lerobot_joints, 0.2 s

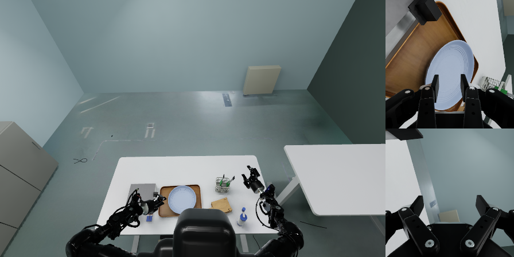R joints 38 -40 21 49 -1 26 28, 552 -349 189, 94 33 -9, 18 -25 95, 88. L joints -36 60 -19 -103 17 -3 11, 372 210 116, 52 -52 -68, 51 -45 73, 35. Camera -54 -2 1239, 69 1 -72, 0 -100 -2
{"right_j1.pos": 37.8, "right_j2.pos": -40.5, "right_j3.pos": 21.1, "right_j4.pos": 48.7, "right_j5.pos": -1.1, "right_j6.pos": 26.1, "right_j7.pos": 28.0, "right_grip.pos": 100, "left_j1.pos": -35.9, "left_j2.pos": 60.3, "left_j3.pos": -18.9, "left_j4.pos": -103.0, "left_j5.pos": 17.2, "left_j6.pos": -3.2, "left_j7.pos": 11.0, "left_grip.pos": 39}

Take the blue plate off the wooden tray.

{"right_j1.pos": 37.8, "right_j2.pos": -40.5, "right_j3.pos": 21.1, "right_j4.pos": 48.7, "right_j5.pos": -1.1, "right_j6.pos": 26.1, "right_j7.pos": 28.0, "right_grip.pos": 100, "left_j1.pos": -37.6, "left_j2.pos": 58.7, "left_j3.pos": -17.2, "left_j4.pos": -105.6, "left_j5.pos": 19.2, "left_j6.pos": -1.4, "left_j7.pos": 17.0, "left_grip.pos": 34}
